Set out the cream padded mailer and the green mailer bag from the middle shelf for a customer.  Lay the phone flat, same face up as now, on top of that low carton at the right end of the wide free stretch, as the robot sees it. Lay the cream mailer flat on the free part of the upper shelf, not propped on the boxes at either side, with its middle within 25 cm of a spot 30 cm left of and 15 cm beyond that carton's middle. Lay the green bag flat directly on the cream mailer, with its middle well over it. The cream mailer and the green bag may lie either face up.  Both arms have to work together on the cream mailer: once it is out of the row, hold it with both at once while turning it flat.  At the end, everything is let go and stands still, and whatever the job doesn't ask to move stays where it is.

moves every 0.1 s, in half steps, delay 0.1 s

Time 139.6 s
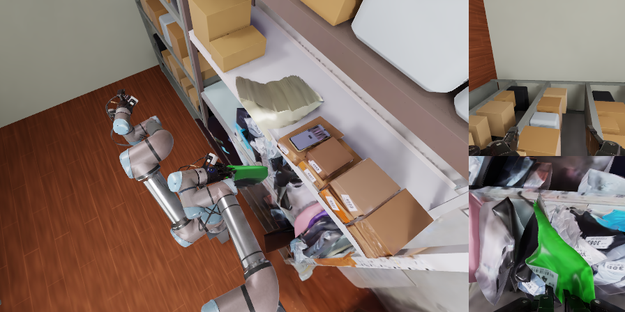C564 R498747352575554538449511585012 L329764488479523595493403522078

R492496497
R494496498
R494496498
R495496497
R495496497
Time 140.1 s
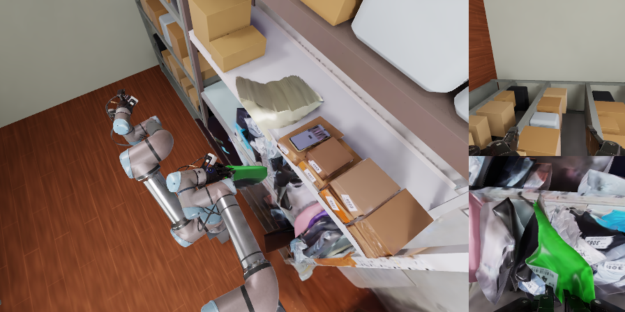C564 R497747351575554538449511585012 L329764488479523595493403522078

R495496497
R497496498
hold
hold
hold
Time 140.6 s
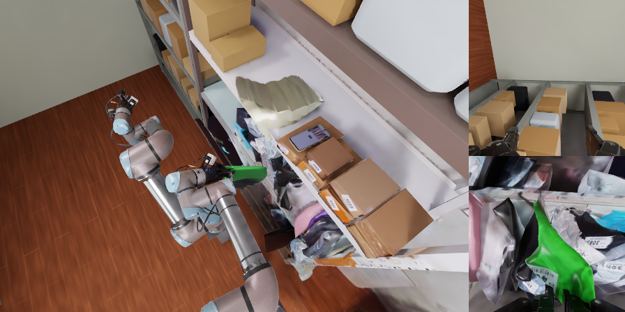C564 R497746351575554538449511585012 L329764488479523595493403522078

hold
R497498501
R496492499498496503490
R492482497496490507490
R488470497494480513490
R481456497492472516490
R476442496490462519490
R469426496491452521490
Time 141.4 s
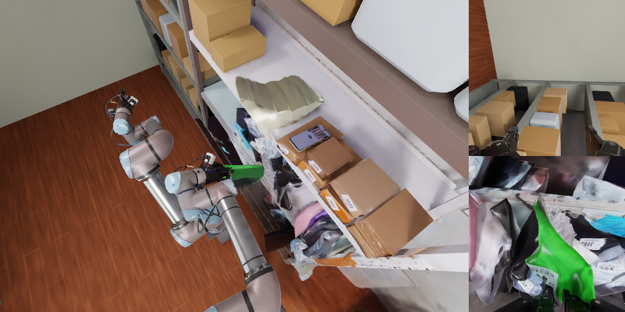C564 R495742351570558542443510581012 L329764488479523595493403522078

R462408496494444520490
R454390493498434518490
R448374492503428514490
R444360487508422510490
R442348483514418504490
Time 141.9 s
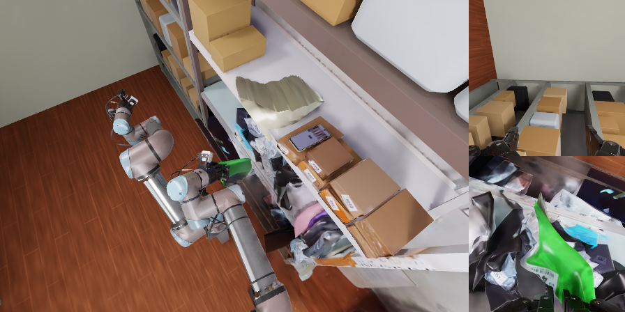C564 R489728350549566558421505561011 L329764488479523595493403522078

R442340478518418498490
R444336472524420492490
R447338467528426487490
R454348465529432486490
R459364463529442486490
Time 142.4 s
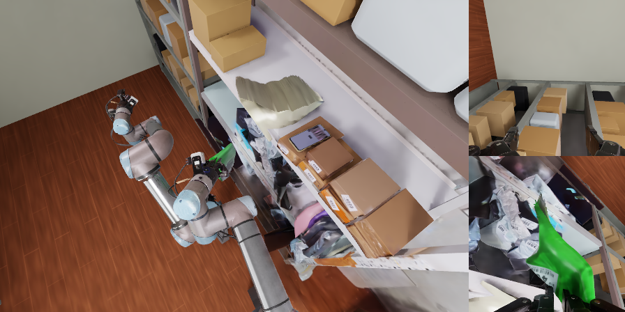C564 R480704347521559578403502524011 L329764488479523595493403522078

R469388467526454486490
R477418473519466489490
R486448481513478492490
R492470490508488496490
R496486495504494498490
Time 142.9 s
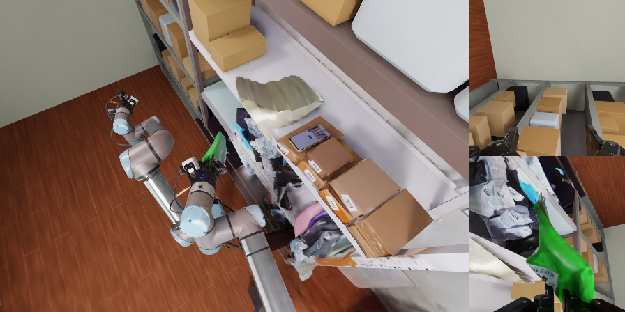C564 R476688342505548587400507502011 L329764488479523595493403522078

R498496499
hold
hold
hold
R499498502499498497490
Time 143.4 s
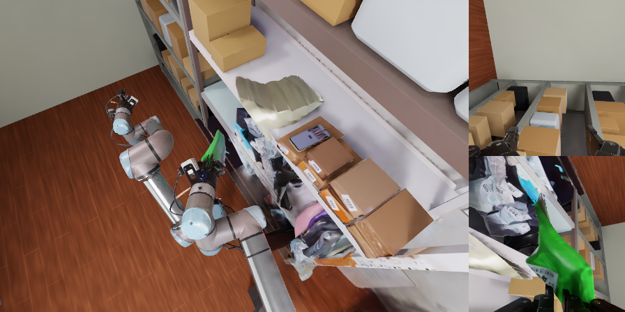C564 R475687342504547588400508500011 L329764488479523595493403522078

R498486503503494492490
R493470507506488484490
R488448511510480473490
R483428518514474464490
R480410520517468453490
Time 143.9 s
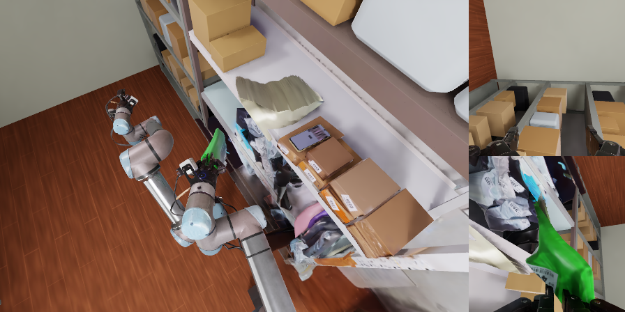C564 R475684342502545589401513496011 L329764488479523595493403522078

R476396522521464447490
R474384521524460439490
R473376518527460434490
R475372517529460431490
R476372515530462429490
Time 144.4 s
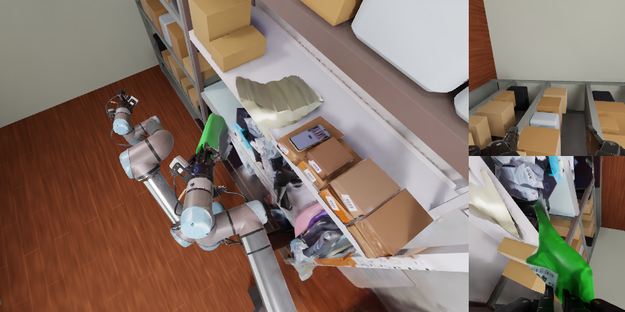C564 R471668345496535594411542481011 L329764488479523595493403522078

R476376511531466432490
R480386508529470435490
R482400505526476443490
R486418503522482452490
R489438502516486465490
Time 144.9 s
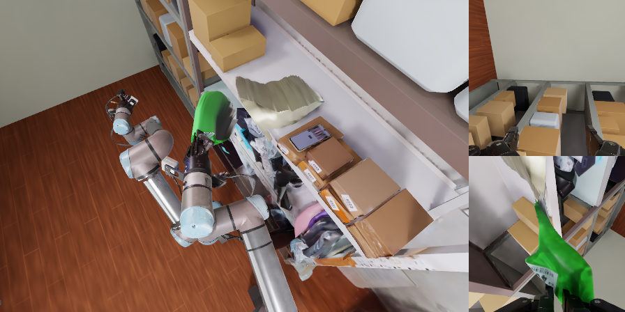C564 R468651347490523597435572476011 L329764488479523595493403522078

R494460501510492478490
R496476502506496487490
R497488501503498495490
R499494502
hold
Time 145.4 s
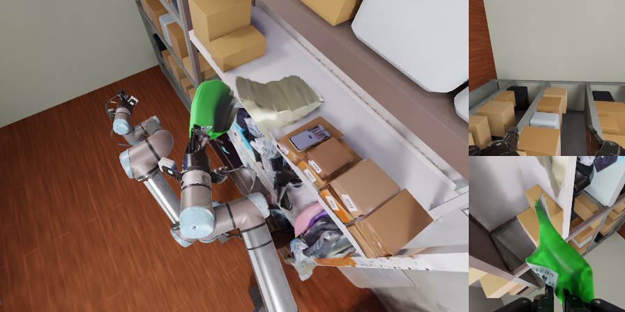C564 R467645347488519597445580478012 L329764488479523595493403522078

hold
R507506519501504496490
R528522567503512485490
R560550631507526471490
R599588698509540453490
R590580672508536459490
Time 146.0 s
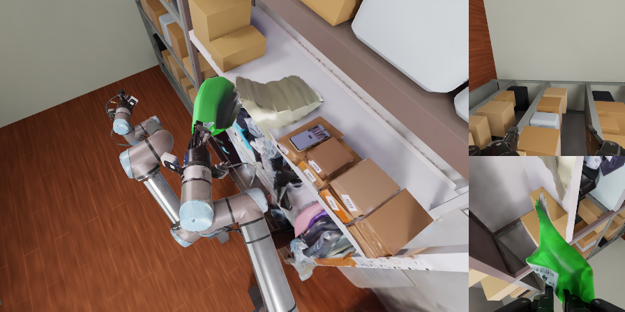C564 R470647354493518598449584481012 L329764488479523595493403522078

R619614704507546450490
R645646716503554445490
R621624672502544453490
R642654676498550448490
R651668660495552449490
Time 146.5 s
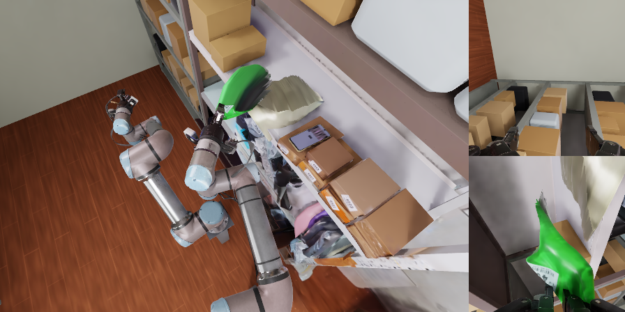C564 R487664384520513597469595494012 L329764488479523595493403522078

R621638621495542461490
R618638605493540464490
R593612574493532471490
R566580549493522481490
R541552529496514488490
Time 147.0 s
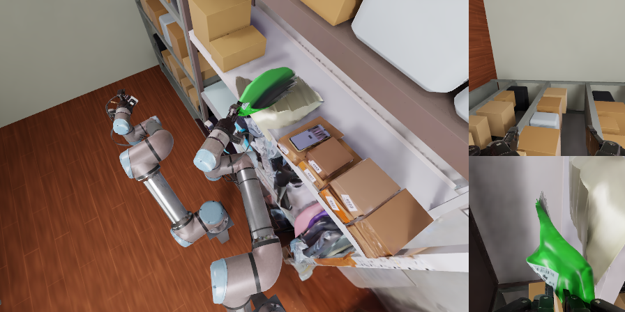C564 R505684403543508590489599496012 L329764488479523595493403522078

R523528515497508493490
R512514508
R505508503
R503504502
hold
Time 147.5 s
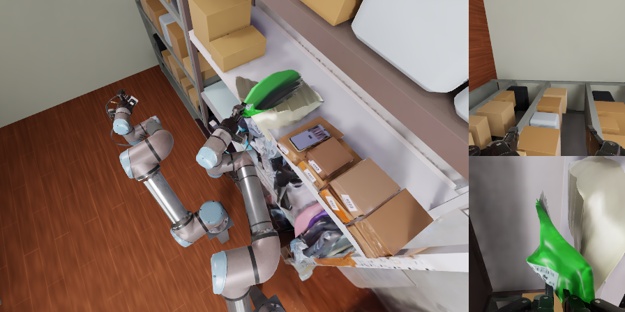C564 R509689405547508588493600495012 L329764488479523595493403522078

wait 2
R500510500
R500518500
R500526500
R500530500
R502532501
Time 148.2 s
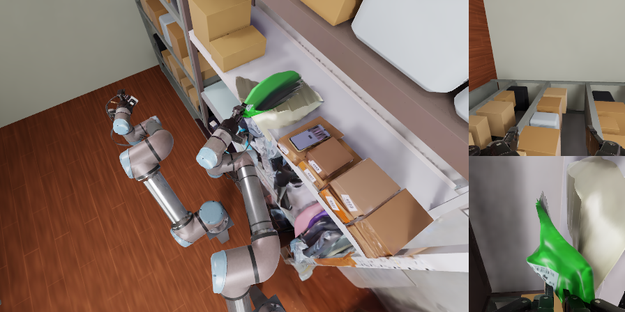C564 R510690406548508588493600495012 L329764488479523595493403522078

R502530501
R502528501
R502526501
R500524500
R500522500
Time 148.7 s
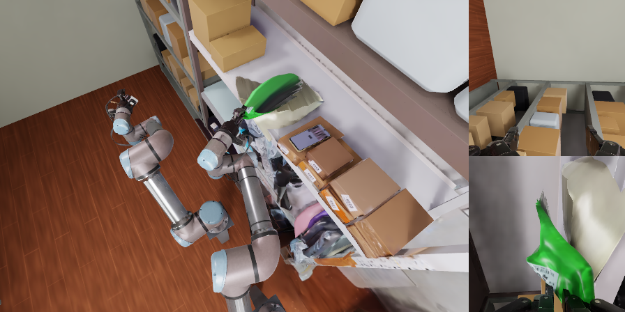C564 R510694406548508588493600495012 L329764488479523595493403522078

R499520502
R499518502
R499516502
R499514502
R500514500
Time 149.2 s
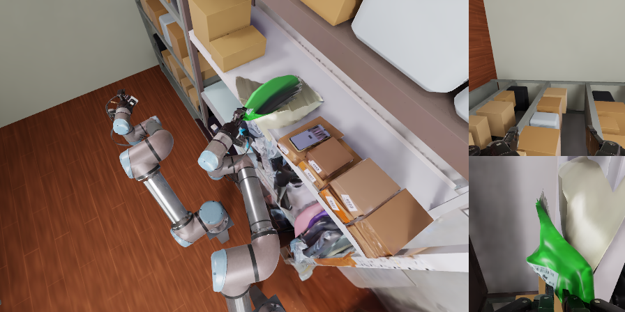C564 R510697406548508588493600495011 L329764488479523595493403522078

R500512500
R500512500
R500512500
R499512502
R499512502
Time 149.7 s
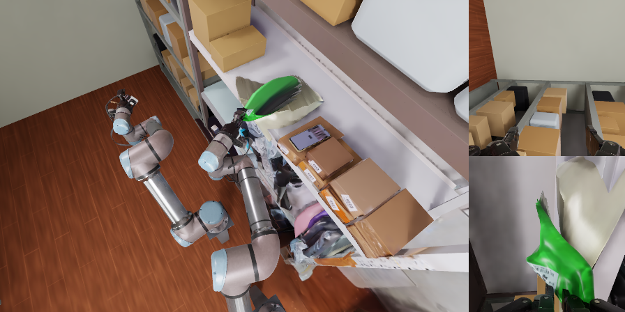C564 R510699406548508588493600495011 L329764488479523595493403522078

R499510502
R499510502
R500510500
R500510500
R498510499
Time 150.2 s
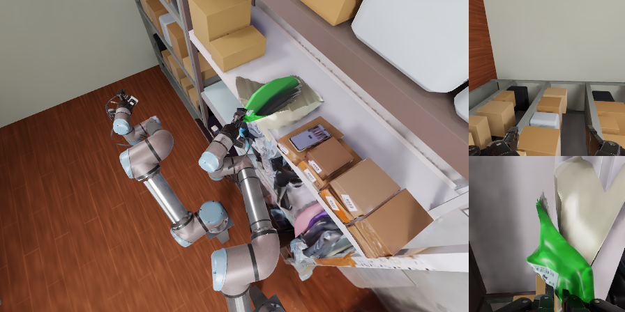C564 R510700406548508588493600495011 L329764488479523595493403522078

R498508499
R497508501
R497506501
R497504501
hold
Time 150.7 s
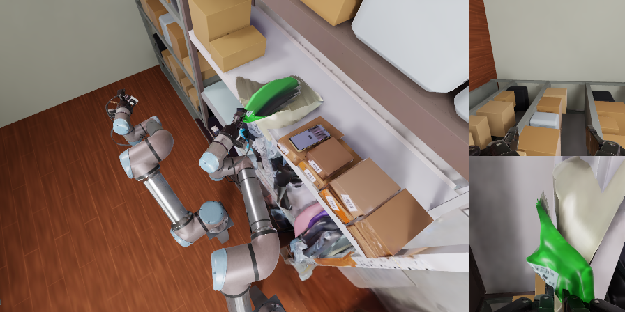C564 R510701406548508588493600495011 L329764488479523595493403522078

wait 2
R498502499500498500540
R498502499500498500540
R500500500500500500540
R500498500500500500539
R501494498502500501527
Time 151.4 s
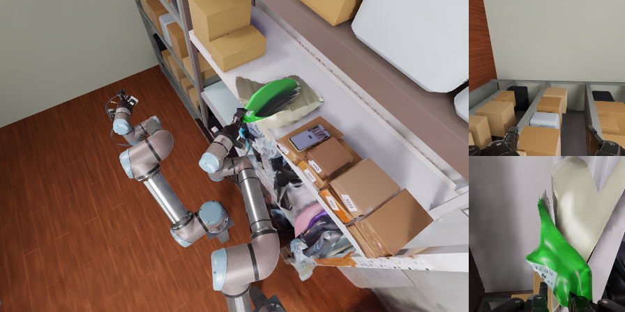C564 R510702406547508588493600495031 L329764488479523595493403522078

R503494499502500501512
R503494499
R503496499
hold
hold
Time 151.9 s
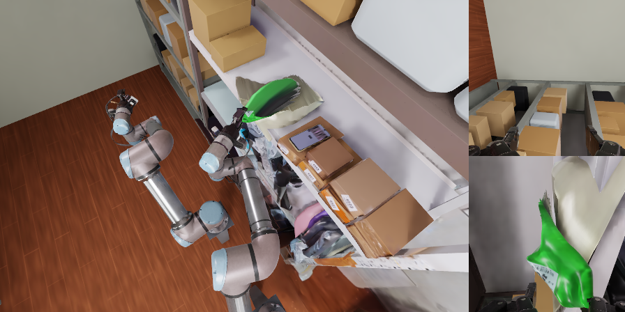C564 R510701406547508588493600495051 L329764488479523595493403522078

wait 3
R495502489
R491502477498496499500
R486502467498494499500
R484502458498490499500
R482502455500490500500
R483502453500488500500
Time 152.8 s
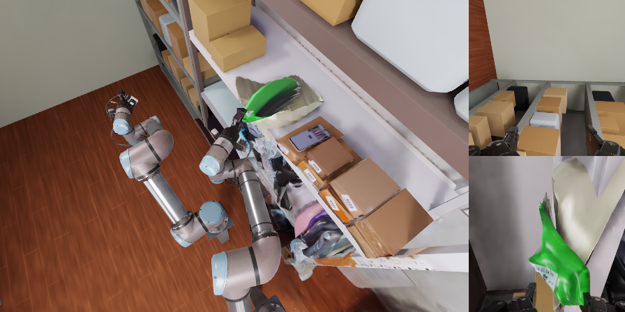C564 R509701403545508589493600495051 L329764488479523595493403522078

R482500452500488500500
R482500455500490500500
R486500464500492500500
R486502467500492500500
R488502468500492500500
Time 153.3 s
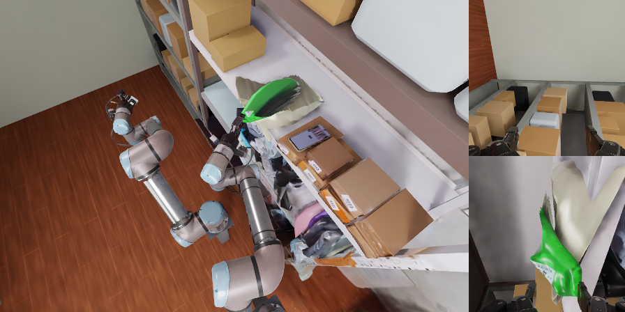C564 R507701396540508591493600495051 L329764488479523595493403522078

R487502470498492499500
R487502470498494499500
R488502471498494499500
R489502473
R491502475500494500500
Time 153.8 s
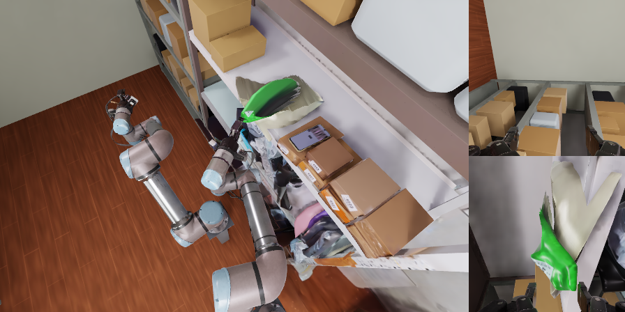C564 R506701392537508592493600494051 L329764488479523595493403522078

R489500476
R490500479
R491500482500496500500
R492502483
R493502486
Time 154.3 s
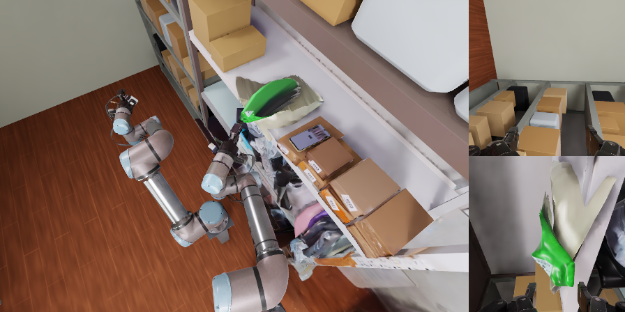C564 R505701388535508593493600495051 L329764488479523595493403522078

R494502487500496500500
R493502488
R493502488
R495502489
R495502489
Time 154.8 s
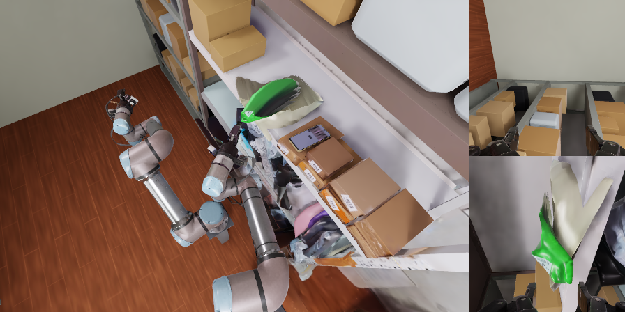C564 R504701386534508594493600495051 L329764488479523595493403522078

R495502489498498499500
R496502492
R496502492498496499500
R496502492
R496502492
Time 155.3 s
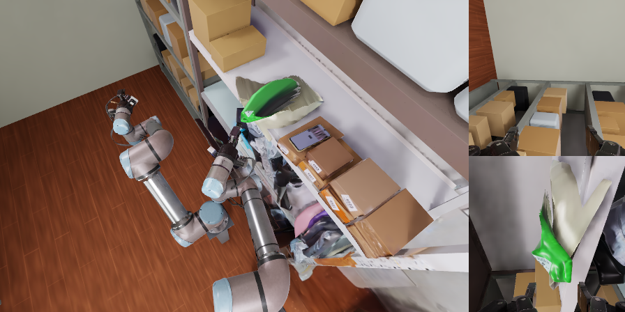C564 R503701385533508594493600494051 L329764488479523595493403522078

R497500491
R498500492
R498502492
R497502493
R498502496
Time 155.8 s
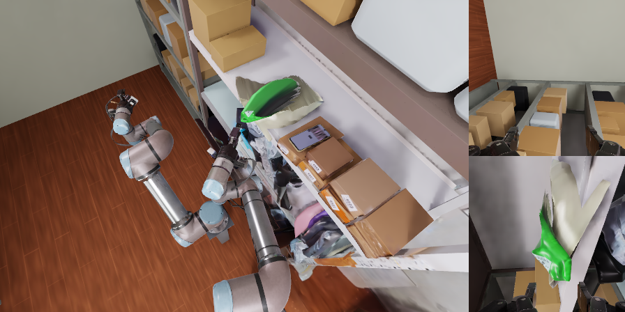C564 R503701384532508594493600494051 L329764488479523595493403522078

R497502498
hold
hold
hold
hold
hold
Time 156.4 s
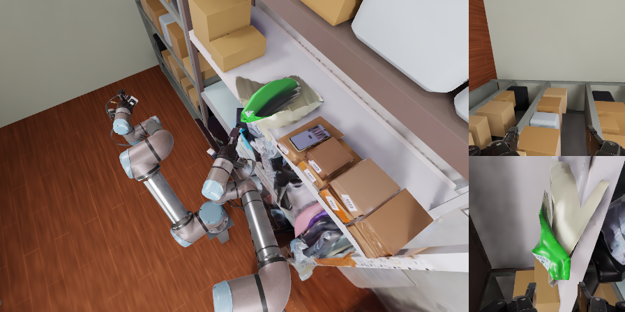C564 R503701383532508594493600494051 L329764488479523595493403522078

hold
hold
hold
hold
hold
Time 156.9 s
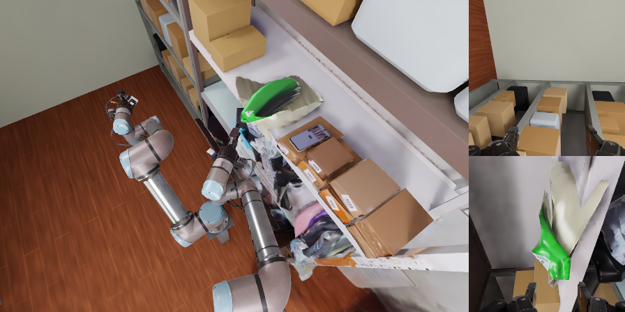C564 R503701383532508594494600494051 L329764488479523595493403522078

hold
hold
hold
hold
hold
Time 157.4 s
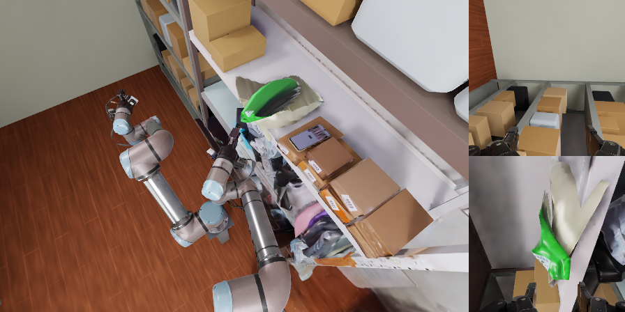C564 R503701383532508594494600494051 L329764488479523595493403522078

done
